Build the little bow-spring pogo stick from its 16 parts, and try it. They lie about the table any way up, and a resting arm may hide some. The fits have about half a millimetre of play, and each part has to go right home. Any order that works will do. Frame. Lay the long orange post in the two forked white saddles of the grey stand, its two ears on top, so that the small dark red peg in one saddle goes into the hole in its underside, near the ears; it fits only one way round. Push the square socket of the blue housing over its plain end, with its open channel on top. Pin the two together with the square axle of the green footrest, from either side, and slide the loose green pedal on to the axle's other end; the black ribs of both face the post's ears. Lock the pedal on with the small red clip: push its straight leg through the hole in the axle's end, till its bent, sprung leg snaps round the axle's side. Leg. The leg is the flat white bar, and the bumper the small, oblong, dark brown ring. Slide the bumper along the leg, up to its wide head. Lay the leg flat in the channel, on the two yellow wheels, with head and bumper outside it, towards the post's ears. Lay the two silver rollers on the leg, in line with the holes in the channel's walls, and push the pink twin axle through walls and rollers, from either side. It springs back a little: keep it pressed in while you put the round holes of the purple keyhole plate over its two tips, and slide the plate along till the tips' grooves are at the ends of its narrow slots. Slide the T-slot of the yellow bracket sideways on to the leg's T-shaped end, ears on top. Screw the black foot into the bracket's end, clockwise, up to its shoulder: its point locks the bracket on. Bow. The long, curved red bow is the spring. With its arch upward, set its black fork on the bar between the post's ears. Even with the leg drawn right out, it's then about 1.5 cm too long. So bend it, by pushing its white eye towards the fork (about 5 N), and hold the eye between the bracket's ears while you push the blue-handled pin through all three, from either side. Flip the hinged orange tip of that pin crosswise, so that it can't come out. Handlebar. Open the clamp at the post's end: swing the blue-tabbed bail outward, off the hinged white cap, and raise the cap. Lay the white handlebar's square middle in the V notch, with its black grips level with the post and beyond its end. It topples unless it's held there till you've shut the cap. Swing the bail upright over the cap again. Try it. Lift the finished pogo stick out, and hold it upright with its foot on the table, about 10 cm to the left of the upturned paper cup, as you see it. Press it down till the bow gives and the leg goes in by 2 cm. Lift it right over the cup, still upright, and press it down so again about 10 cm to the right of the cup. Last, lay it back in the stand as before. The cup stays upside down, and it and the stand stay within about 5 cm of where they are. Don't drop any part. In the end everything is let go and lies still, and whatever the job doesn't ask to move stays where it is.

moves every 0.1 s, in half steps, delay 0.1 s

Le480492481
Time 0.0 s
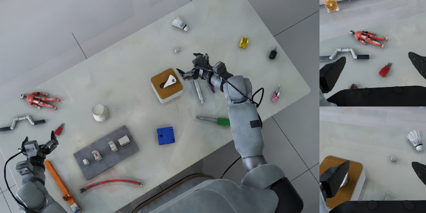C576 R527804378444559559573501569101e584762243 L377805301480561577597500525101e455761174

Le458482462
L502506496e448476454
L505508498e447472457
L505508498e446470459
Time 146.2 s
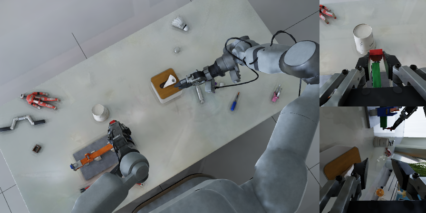C576 R517795344415547475454412489043e602682322 L449812311464573559586501552022e415745201

L498514499
L498518499
L497520497
L499516497e512510488
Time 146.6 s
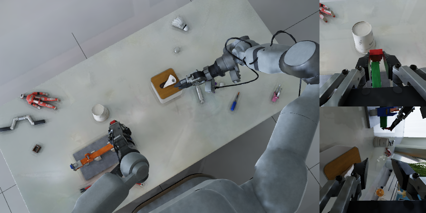C576 R517795344415547475454412489043e602682322 L449814311464572559586501552022e416745200

L499516497e513512486
L499512497
L499506497
L499504497
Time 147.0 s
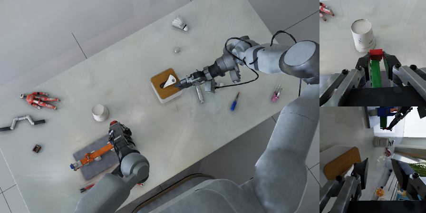C576 R517795344415547475454412489043e602682322 L449816311464572559586501552022e418747199

L499504497
L499506497
L499506497
L499504497
L499504497
L499506497
L499506497
L499504497
L499504497
L499506497
L499506497498500499514
L499504497498500499512
L499504497498500499510
hold
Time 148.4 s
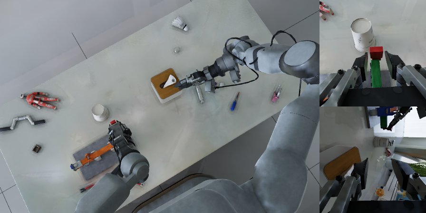C576 R517795344415547475454412489043e602682322 L449816311464573559586501552032e418747199

hold
hold
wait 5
R511508505505500489493 L506478481500502500500
R521516511507500479493 L511456459498504499500
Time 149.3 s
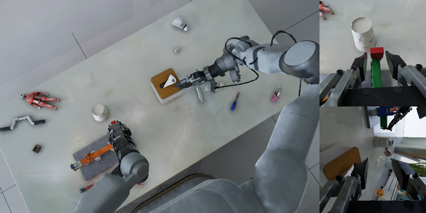C576 R518796344417550476451414488041e602681321 L448815310464573558586501551032e417746198

R522510514507502479495 L517452455
R522510514508502477500 L487470464494512499515e471474457
R525512513506502476500e492458503 L456488470489520500515e451452446
R523510512506502476500e484458506 L425490472490518502511
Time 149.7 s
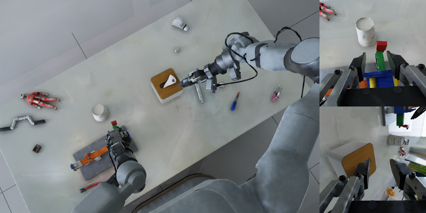C576 R522799348426564480437424485037e603675321 L446809302470576557590503543044e411740191

R517510505505500485500 L455488487496512500500
R513508506506502487500 L454492491496512500500
R524516510507502479500 L446496488491518501500
R523512512508502477500e475464507 L418496484489518504500
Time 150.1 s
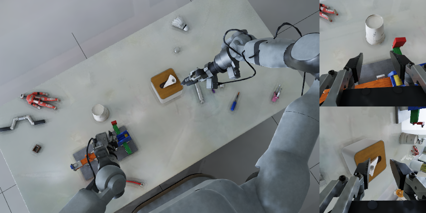C576 R527802350436575484427434482037e601670322 L435809298477580556595505532047e402730184

R512506507504500486500e472472510 L451494496496510500500
R516510503505500485500 L449498493495510502500
R526518509505502478500 L442502488491518501500
R523516512506500476500 L413502484489518504500
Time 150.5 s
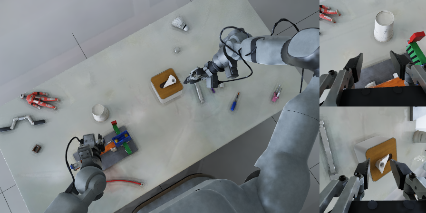C576 R530805352446584488419445480037e597665323 L425809296484583554598506520047e396719179

R514508508504500486500 L444500493495510502500
R515510506504502486500e470480509 L446502494495510502500
R526520511508502477500e458476510 L442506488491518501500
R525520513508500475500 L413506484488518503500
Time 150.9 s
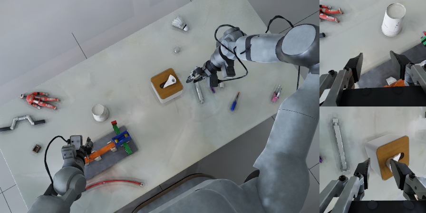C576 R534808355458591492412458479037e592662324 L415809294490586551599507508047e392710176

R515510506504500486500 L443504491492510503500
R517512505505502485500 L442504492494510504500
R526518511508502477500 L443510486491518501500
R524520510506500476500 L413510484488516502500
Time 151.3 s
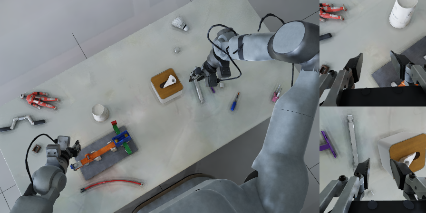C576 R537811357471596497407471478037e586659326 L404811292495589546600508495047e390704175

R515514506504500486500 L442506492493508501500
R518518508505502485500 L442506492494510504500e490478513
R528526512505504478500 L440512487491518501500e489476519
R525530513506500476500 L413512484488518503500
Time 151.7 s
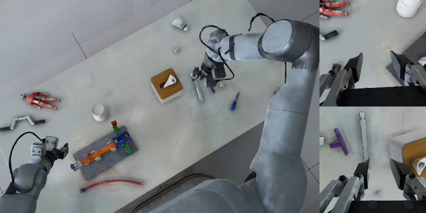C576 R541814359484599501404485479037e579660327 L393812290501591541598507484047e388701176

R518520510505500485500 L440506492492508503500
R512532507505500489500 L448508495493508501500
R517550512506502487500 L445514491491518501500
R515562506504502486500 L418514488490518502500
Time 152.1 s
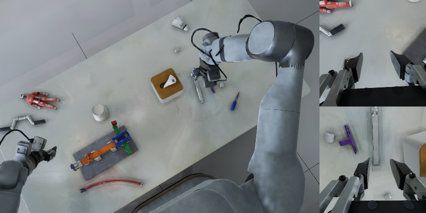C576 R545821361495600504402496479037e572663329 L382814288504594535596506472047e387699180

R506538507501500492500 L444510493493510501500
R500514504 L446512494493510501500
R498500506 L444518493491516501500
L429518493490514502500
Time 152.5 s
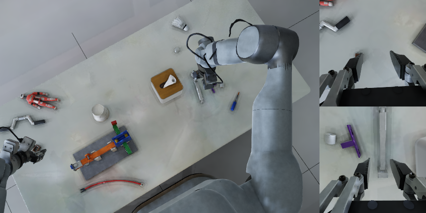C576 R546826362499600505402500479037e568668330 L371817286508596528592504462047e386699186

R496500498 L446512494493510501500
R496500498 L461518499495506502500
R496500498 L473526502497506503500
R496500498 L482528501497506501500
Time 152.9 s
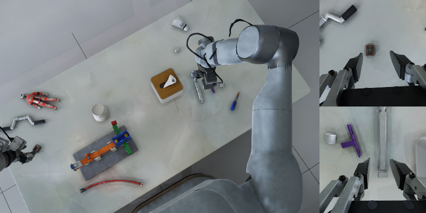C576 R546826362499600505402500479037e568668330 L363820286509597524589503455047e386701193

R496500498 L485522500
L486518498497502501500
L490518498496504500500
L492516499
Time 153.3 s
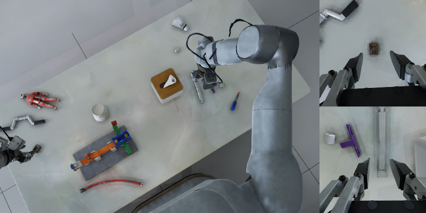C576 R545826362499600505402500479037e568668330 L361824286510597522588502453047e387703197

L489514500497502501500
L489514500497504501500
L493510501
L496504500
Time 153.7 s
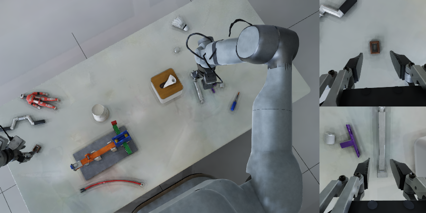C576 R545826362499600505402500479037e568668330 L360826286510597521587501452047e388704200

hold
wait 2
L502524505
L504542511
L508550508500500500500
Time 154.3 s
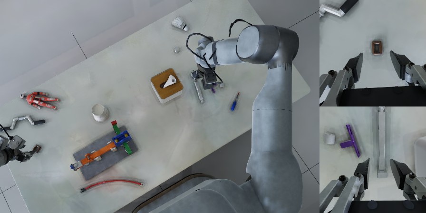C576 R545826362499600505402500479037e568668330 L360830288510597521587502451047e389706202

L502534501
L501526498
L503524503
L505524504
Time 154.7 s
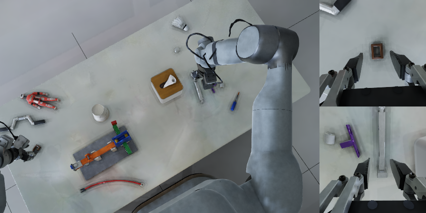C576 R545826362499600505402500479037e568668330 L360836289510597521587502451047e390710206

L504518502
L500516500
L502518501
L504518502
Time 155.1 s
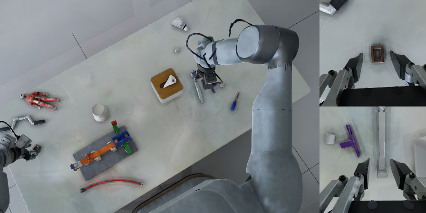C576 R545826362499600505402500479037e568668330 L360839289510597521587502451047e392712208

L504518502
L502512501
L501506498500500500460
L501504498500500500460
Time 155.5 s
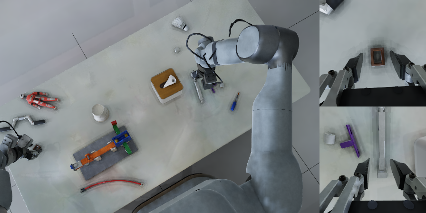C576 R545826362499600505402500479037e568668330 L361841290510597521587502451036e393714210

L501504498500498500465
L501504498500498500478
L502504496500500500478
L502504496500500500478
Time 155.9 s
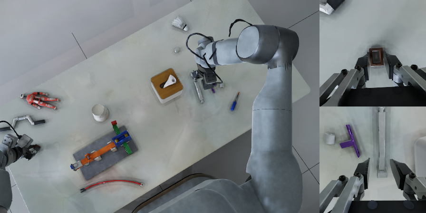C576 R545826362499600505402500479037e568668330 L361841290509597522588502452023e393714210

L502504496
L502504496
L502504496
L502504496
L502504496
L502502496
L502502496
L502504496
L502504496
L502502496
L502502496
L501504498
L501504498
L507458499
L513412501500502500490
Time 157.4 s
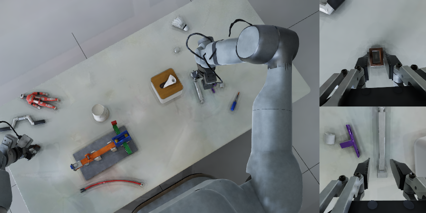C576 R545826362499600505402500479037e568668330 L362839289510597520588501452023e391711208

L538398527502508501490
L571412544503514499490
L587440546503516497490
L570460535502512501490
